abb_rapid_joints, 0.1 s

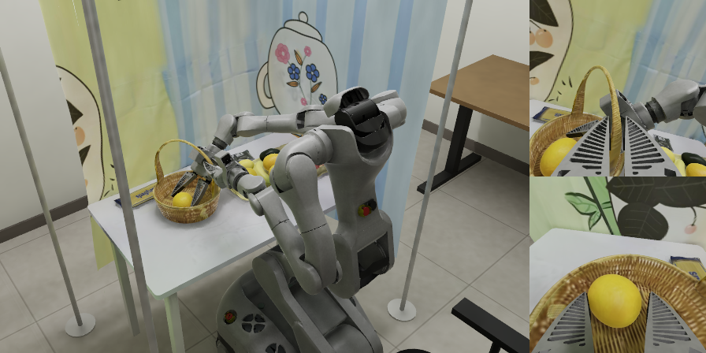R joints -10 3 -63 -37 12 -11 61, 548 252 58, -7 74 -67, 99 12 4, 99. L joints 112 4 2 -159 -24 39 12, 478 166 228, 97 -12 -22, -5 -95 30, 23. Camera -853 1010 1237, 64 -53 -56, -64 -77 0
T_ROB_R: MoveAbsJ [-10.4,3.4,-62.5,-36.8,12.0,-10.6,60.8], vmax, fine, tool0;
T_ROB_R: g_MoveTo 98.6;
T_ROB_L: MoveAbsJ [111.5,4.1,1.9,-159.4,-24.4,38.8,11.9], vmax, fine, tool0;
T_ROB_L: g_MoveTo 22.6;

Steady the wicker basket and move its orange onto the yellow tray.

T_ROB_R: MoveAbsJ [-10.6,3.7,-62.6,-36.2,12.1,-10.6,60.8], vmax, fine, tool0;
T_ROB_R: g_MoveTo 87.8;
T_ROB_L: MoveAbsJ [111.5,4.2,1.9,-159.6,-24.1,38.9,11.9], vmax, fine, tool0;
T_ROB_L: g_MoveTo 11.7;
